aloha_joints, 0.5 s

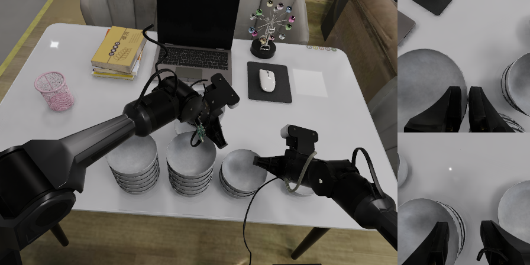R joints 10 74 -37 7 21 17, 292 -220 115, 51 15 -84, -7 -97 -22, 34. L joints -44 118 -101 1 47 14, 378 -64 165, 40 -39 -83, -84 -52 -16, 7. Camera -9 1 691, 56 -5 -83, 2 -100 7
[-0.771, 2.056, -1.761, 0.009, 0.815, 0.242, 0.08, 0.170, 1.288, -0.653, 0.123, 0.368, 0.295, 0.37]

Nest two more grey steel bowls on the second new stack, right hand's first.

[-1.074, 2.037, -1.715, 0.099, 0.766, 0.250, 0.00, -0.241, 1.304, -0.660, 0.130, 0.498, 0.347, 0.37]
